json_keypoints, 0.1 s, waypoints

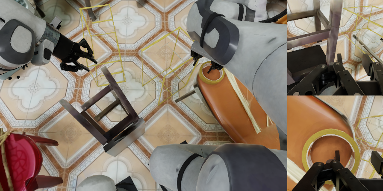R 267 -404 435, -5 12 -99, 89 45 1, 56. L 499 -35 436, -24 -43 -87, 12 -90 42, 39. Camera 66 -17 1058, 32 -19 -93, -52 -86 0
{"right": {"points": [273.4, -418.5, 554.4, 232.9, -420.9, 435.2, 301.0, -386.6, 435.8]}, "left": {"points": [528.0, 17.0, 539.8, 502.8, -61.7, 448.0, 495.9, -8.5, 423.2]}}

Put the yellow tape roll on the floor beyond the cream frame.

{"right": {"points": [276.1, -421.0, 553.0, 234.5, -423.2, 434.2, 302.8, -388.9, 434.2]}, "left": {"points": [526.7, 17.6, 540.0, 502.4, -61.3, 447.9, 495.2, -8.0, 423.2]}}
